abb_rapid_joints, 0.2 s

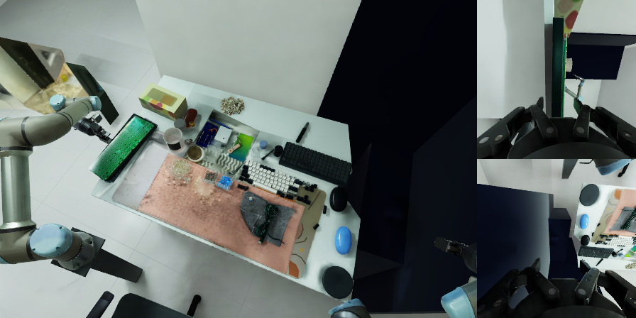R joints 44 -128 110 -95 -72 -42, 367 -652 441, 48 -3 -88, 0 100 -4, 88. L joints 115 -23 60 -37 -145 -90, 533 748 17, -16 -99 0, 1 0 100, 70. Camera -6 -126 1307, 44 15 -88, 33 -94 0
T_ROB_R: MoveAbsJ [44.3,-128.1,110.4,-95.4,-71.6,-41.7], vmax, fine, tool0;
T_ROB_R: g_MoveTo 87.6;
T_ROB_L: MoveAbsJ [115.1,-23.5,60.4,-37.4,-145.3,-89.7], vmax, fine, tool0;
T_ROB_L: g_MoveTo 70.3;

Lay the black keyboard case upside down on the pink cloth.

T_ROB_L: MoveAbsJ [114.5,-24.4,61.9,-38.2,-145.8,-89.7], vmax, fine, tool0;
T_ROB_L: g_MoveTo 69.8;
